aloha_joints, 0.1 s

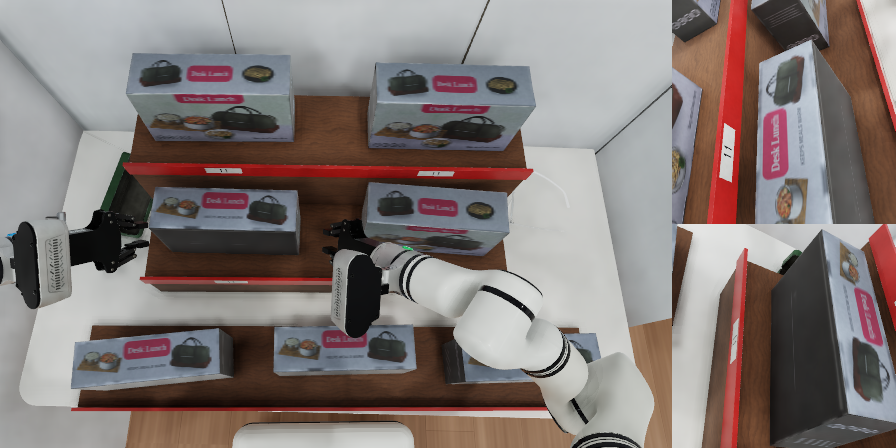R joints 41 108 -100 -114 -140 -88 140, 391 -3 259, 46 50 -74, 85 -2 52, 23. L joints -14 -74 74 85 90 84 -82, 398 297 265, 44 -51 -74, -85 3 -52, 24. Camera 161 13 955, 35 -3 -94, 0 -100 3
[-0.236, -1.298, 1.291, 1.480, 1.567, 1.464, -1.423, 0.40, 0.723, 1.892, -1.751, -1.997, -2.451, -1.539, 2.439, 0.38]

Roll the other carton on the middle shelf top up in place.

[-0.239, -1.289, 1.284, 1.448, 1.557, 1.472, -1.397, 0.39, 0.752, 1.911, -1.759, -1.984, -2.471, -1.545, 2.457, 0.40]
